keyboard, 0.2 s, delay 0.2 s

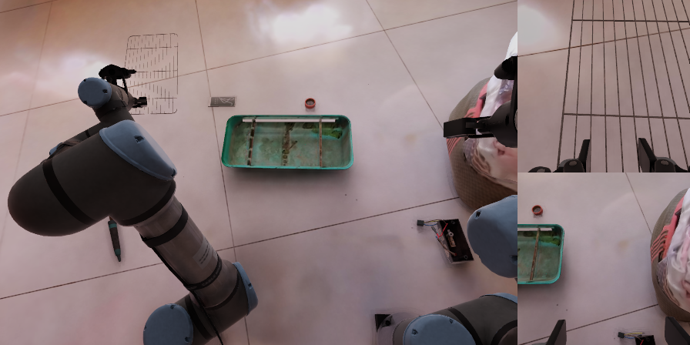R 357 533 344, 1 88 47, 100 2 -6, 88. L -525 798 710, -17 81 56, 99 13 10, 46. Camera 962, -9 88 46, 99 11 0

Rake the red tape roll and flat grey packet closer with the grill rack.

L> x41
